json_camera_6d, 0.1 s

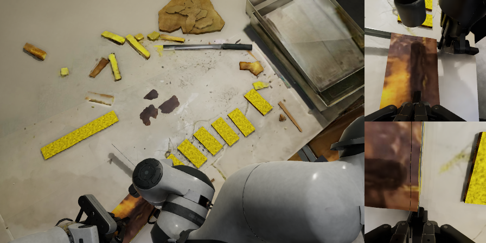R -23 268 873, 14 45 88, 63 -73 28, 17. L -171 299 816, 51 6 86, 70 54 -46, 1. Camera 943, 0 -31 -95
{"right": {"position": [-0.023, 0.268, 0.873], "rotation": [-0.767, -0.514, 0.385, 0.627, -0.728, 0.277], "gripper": 0.017}, "left": {"position": [-0.171, 0.299, 0.816], "rotation": [0.490, -0.839, -0.237, 0.705, 0.541, -0.459], "gripper": 0.001}}

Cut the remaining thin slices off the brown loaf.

{"right": {"position": [-0.022, 0.272, 0.865], "rotation": [-0.761, -0.513, 0.397, 0.629, -0.734, 0.257], "gripper": 0.000}, "left": {"position": [-0.181, 0.299, 0.813], "rotation": [0.509, -0.828, -0.235, 0.699, 0.558, -0.447], "gripper": 0.000}}
